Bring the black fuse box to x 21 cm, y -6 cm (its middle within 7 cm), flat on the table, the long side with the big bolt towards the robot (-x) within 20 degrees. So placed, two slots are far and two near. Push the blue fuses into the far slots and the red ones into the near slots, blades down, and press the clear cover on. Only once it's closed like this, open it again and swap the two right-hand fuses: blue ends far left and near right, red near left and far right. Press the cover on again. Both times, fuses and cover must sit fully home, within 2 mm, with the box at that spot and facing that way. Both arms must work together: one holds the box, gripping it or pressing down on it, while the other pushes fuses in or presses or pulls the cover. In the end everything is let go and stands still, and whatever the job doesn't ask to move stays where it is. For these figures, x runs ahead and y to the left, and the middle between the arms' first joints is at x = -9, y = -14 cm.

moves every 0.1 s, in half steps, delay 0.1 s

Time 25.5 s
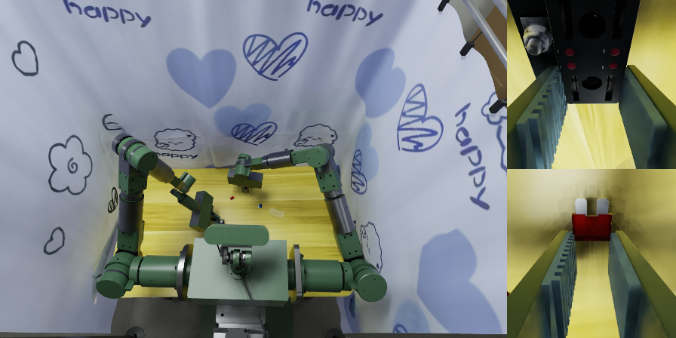C560 R492810398500600500599500486018e559692376 L462803357542591497509500600028e419655356

R498500501500478500490 L526500501
R500500500500476500490 L529500498499498498490e524500495
R500500500500474500490 L526500498500498500490
R500500500500476500490 L526500498
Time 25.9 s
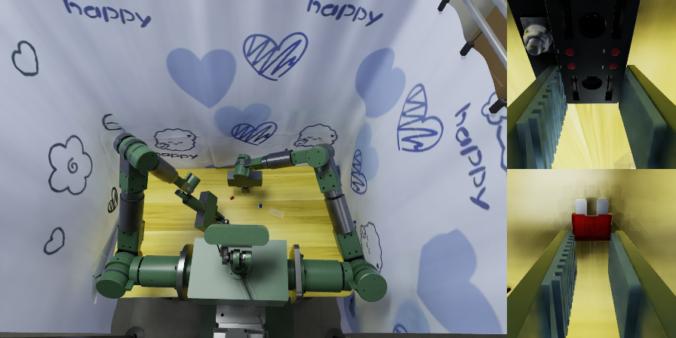C560 R491810398500600501600500503018e559693377 L467804357542591497507500600028e420656356

R500500500500476500490e495494496 L527500499500498500490
R500500500500482500490e492490493 L520500500
R500498500500486500490 L519500498e499504506
R499498498500482500490 L526500498500498500490e501504504
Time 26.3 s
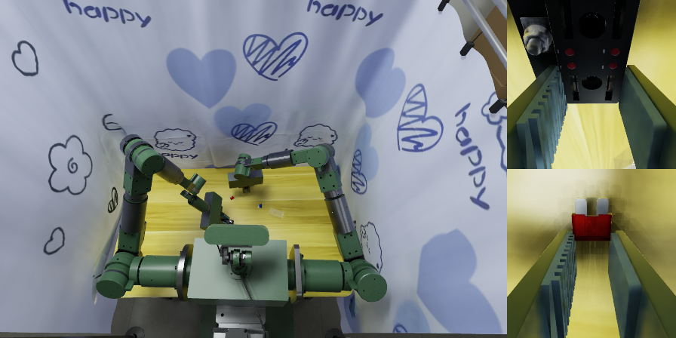C560 R492810398500600500598500519018e559693377 L472803356542591498505500600028e424656355

R499500498500482500490 L529500498
R500500500500482500490 L526500498500498500490
R500500500500480500490 L526500498
R500500500500480500490e494492495 L527500499500498500490
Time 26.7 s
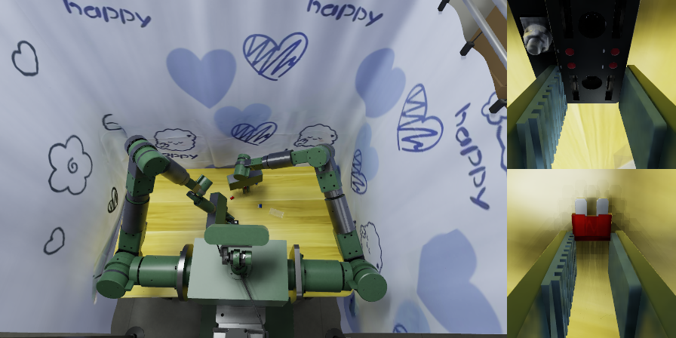C560 R491810398500600501594500534018e559693377 L478803356543591499504500600028e427656355

R500500500500490500490e490488493 L517500499e504504502
R498500501 L517504499e497508510
R496502498 L524508499
R496502498 L526508498
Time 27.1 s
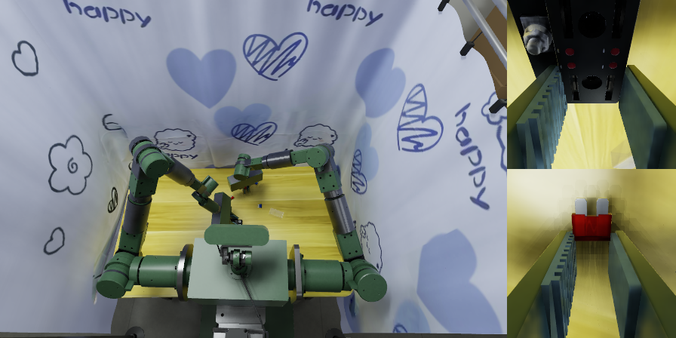C560 R491810398500600501592500540018e558692376 L484804356543590499503499600028e430657354

R494500499 L526508498
L514504499
R501508502 L512510499
R502514503 L517516499e493524528
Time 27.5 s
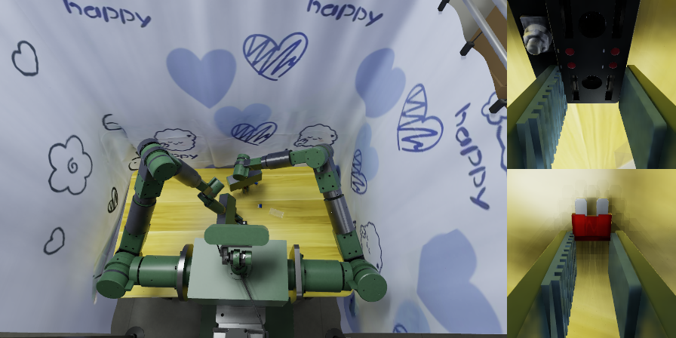C560 R491811398500600501592500540018e558693376 L487806356542591499503499600028e434659355

R501514502e490500497 L512516499
R499512498e489498496 L502512499
R499506498 L499508498
R500502500 L500504500
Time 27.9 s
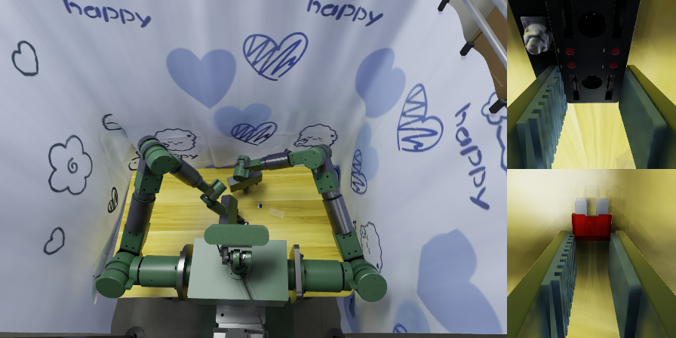C560 R491813398500600500592500540018e557693376 L489809356542591499503500600028e431664360

R500502500500500500515 L500502500500498500539
R500500500500500500515 L500500500500498500539
R500500500500500500505 L502500499500500500524e513494490
Le514494489
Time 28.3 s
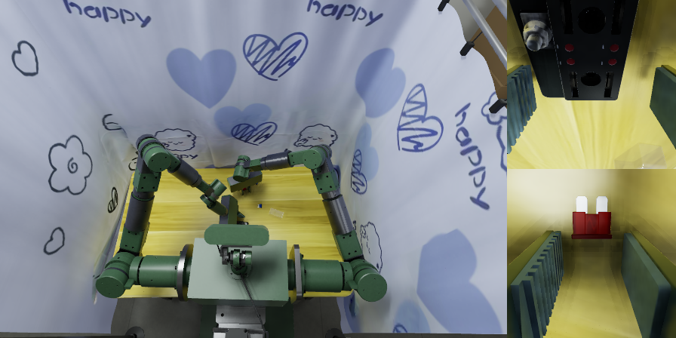C560 R491813398500600501592500540032e556693376 L489809356542591500501500600066e429665362

hold
hold
hold
R499496506504500502506 L494496499
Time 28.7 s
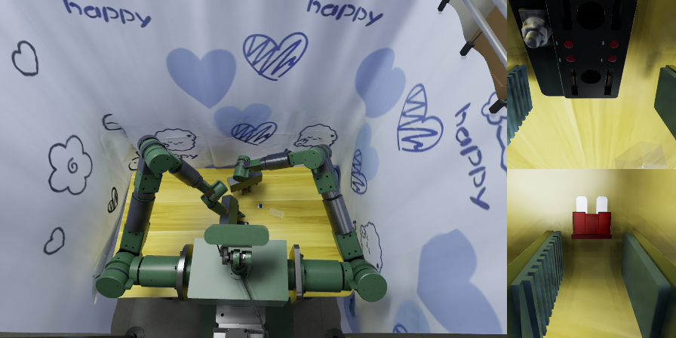C560 R491813398500600501592500540032e556693376 L489809356542591500502499600066e430664361

R499492508508500504506 L487492500
R497490510512500506500 L483486501
R494490512516500508500 L480480500500500497500
R494490512518498507500 L481480502e456492508
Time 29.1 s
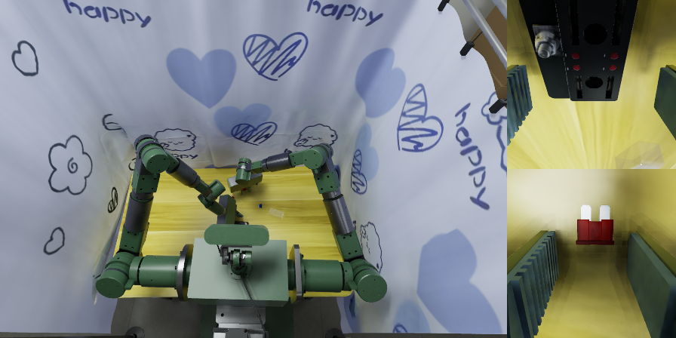C560 R490812400495599509592501540038e556689374 L486806356543590500502499600066e425662361

R496490508518498507500 L482484503499500496500
R499492506519500508500e504474489 L480486503497496492500
R499492506519500508500e507480492 L477486503500500493500
R498492504516498508500 L478488501500498493500e450504510
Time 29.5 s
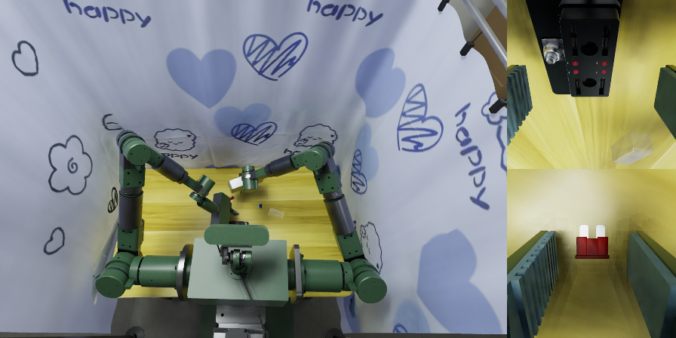C560 R489811401490597521592500540038e555683371 L482803356546589499502500600066e414663365

R500494503515498506500 L482488503501500494500e461500505
R501496502514498505500 L485488504502504496500
R501496502514498505500e516504508 L486490501498498494500
R501496502514500505500e529516521 L487490500
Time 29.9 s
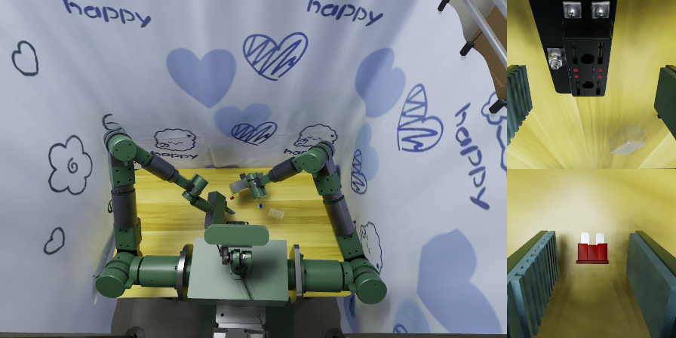C560 R489809402485593534591500541038e554679368 L477800357550587499502500600066e403663366

R502498499511500504500 L488490501500498497500e478496497
R500498500508498504500 L491492502500500497500
R500496500512500506500e519516515 L491494502
R499496498516500508500e524526522 L491494502500500497500e480500500
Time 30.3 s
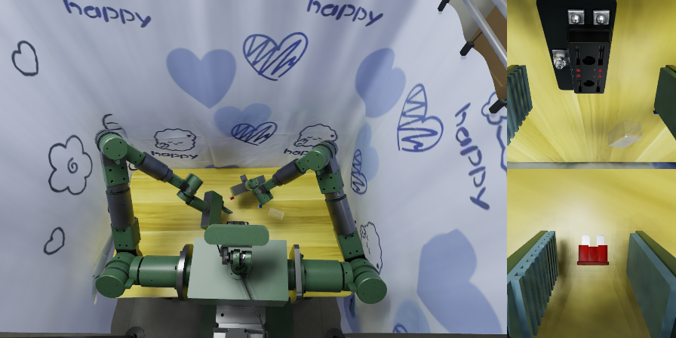C560 R489809402482589542592500540038e558681371 L475799357552586499502500600066e398663366

R496498495516498508500 L493494500e474504502
R498498497515500506500 L494494502
R499498498510500503500 L496496501
R503498500518498507500 L500498500e493502500
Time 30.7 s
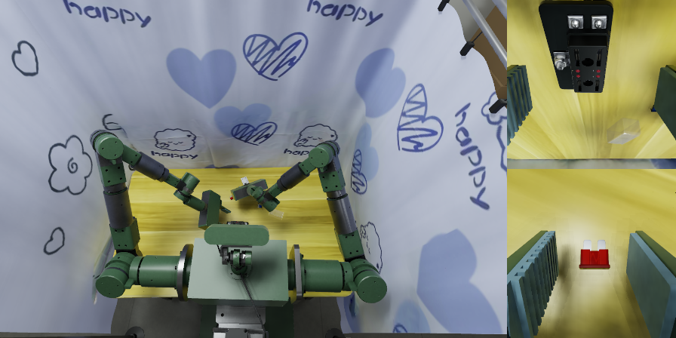C560 R489808402478583550592500540038e561687375 L473798357553585499502500600066e396663366

R504496502530500513500e516552528 L500498500e493502500
R502498496531498514500e505562526
R498500494529498515500
R499502496519500508500
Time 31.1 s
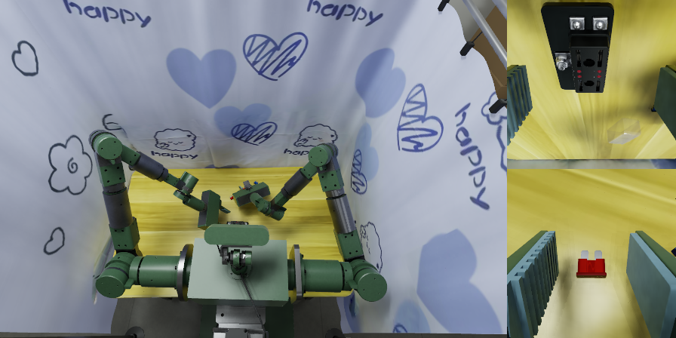C560 R490807403469566568592501540038e561696378 L473798357552585499502500600066e395663366

R499502496520500507500
R500496497531500514500
R498502494531498514500
R499504498528498511500
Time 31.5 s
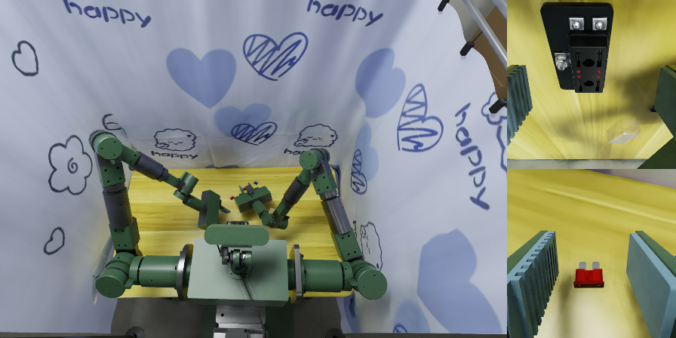C560 R490807402465549580592501540038e556706380 L473798357552585499502500600066e395663366

R499506498518500507500
R498506497508500504500e470510490
R499504498505500504500e472500489
R500504500506500501500
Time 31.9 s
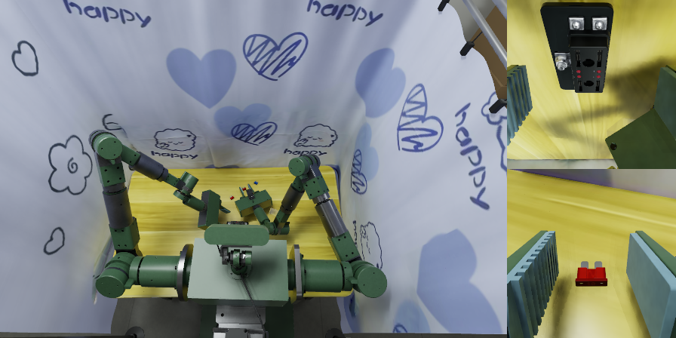C560 R490808402463540584592501540038e550713379 L473798357552585499502500600066e395663366

R500504500504500502500
R500504500
R500504500e485496494
R498504501e484494492
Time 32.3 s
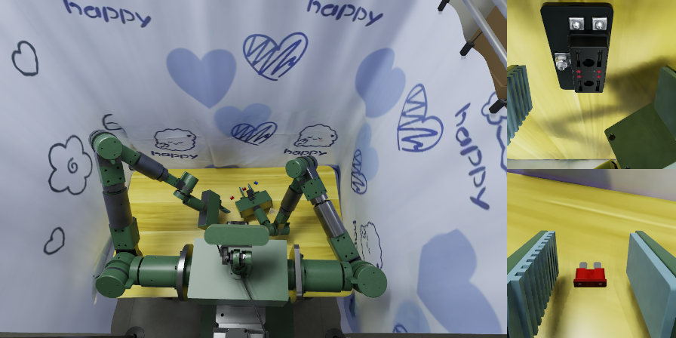C560 R489809402462538585592501540038e548714378 L473798357552585499502500600066e395663366

hold
hold
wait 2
L501502494499500498500e486512508
L498510484494504495500e490518513
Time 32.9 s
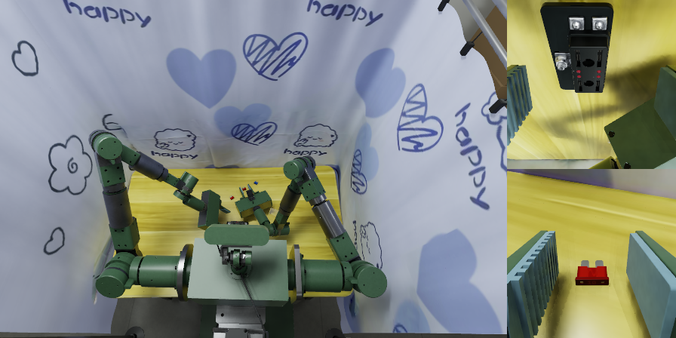C560 R489809402462537585592501540038e546713377 L474798357553585499502500600066e395664367

L497518472487508493500e507518515
L497524467484506489500e516522518
L497524467488508484500e517530522
L501520479484500479500e542522516
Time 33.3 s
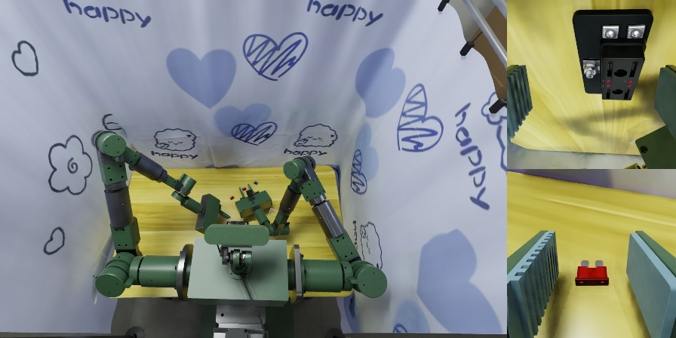C560 R489809402462537585592501540038e546713377 L473802349560579487509509599066e395669371

L503516498491496479500e533528520
L500512510499496478500e526534521
L497510525504492479500e527532519
L494510535511490482500e526532518
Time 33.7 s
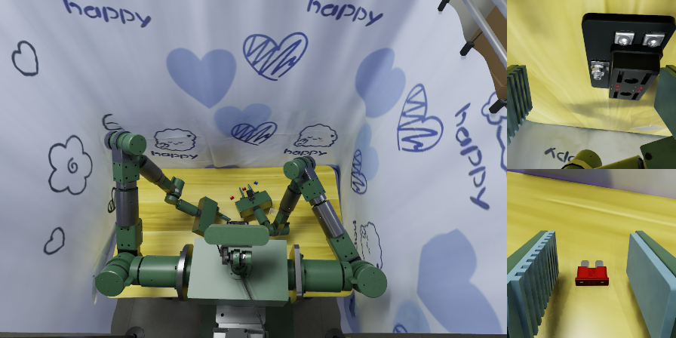C560 R489809402462537585592501540038e546713377 L473804352573567489508509599066e402675374

L492508539513490485500e521528514
L491506532512492489500e516522511
L495504519506496495500e509512506
L498502507e503502500
